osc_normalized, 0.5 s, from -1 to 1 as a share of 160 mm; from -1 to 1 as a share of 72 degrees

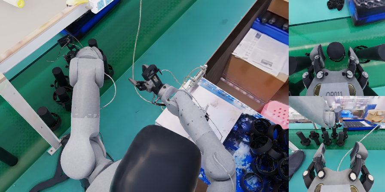R 432 376 268, 2 100 1, 100 -2 0, 83. L 379 787 148, 10 82 -57, 99 -12 0, 78. Camera -63 -61 1164, 41 32 -86, 62 -79 0

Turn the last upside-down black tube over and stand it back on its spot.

[0.000, 0.000, 0.000, 0.000, 0.000, 0.000, -0.34, -0.148, -0.145, 0.425, -0.015, -0.001, -0.016, -0.24]
